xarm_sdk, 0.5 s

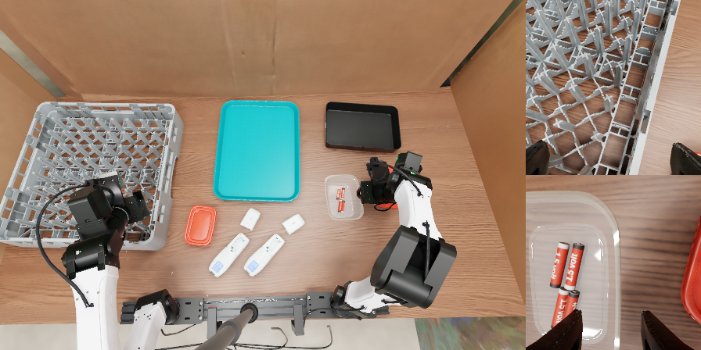R 324 -360 75, 27 17 -95, 2 -99 -17, 31. L 286 325 227, 65 16 -74, 23 -97 -1, 72. Camera 54 -33 945, 37 0 -93, -4 -100 -1
right.set_servo_cartesian([324.3, -360.2, 74.7, -169.8, -15.5, -1.5])
right.set_gripper_position(283)
left.set_servo_cartesian([286.1, 324.8, 227.1, -179.4, -42.5, 13.2])
left.set_gripper_position(648)

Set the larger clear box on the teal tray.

right.set_servo_cartesian([322.7, -358.9, 46.1, -168.9, -13.6, -1.7])
right.set_gripper_position(295)
left.set_servo_cartesian([285.9, 324.6, 226.9, -179.4, -42.4, 13.1])
left.set_gripper_position(652)
